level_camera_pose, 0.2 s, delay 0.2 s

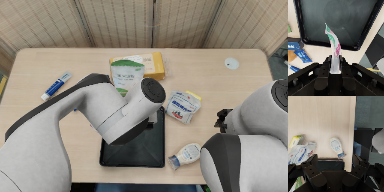R 231 583 101, 3 100 -2, 0 -2 -100, 85. L -109 697 168, -40 91 -5, 12 0 -99, 17. Camera 877, 0 92 39, 100 0 0
R558646275503600498500498400085 L473674292460591495512500401017

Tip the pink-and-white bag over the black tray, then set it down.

L479676293453588494513500401000
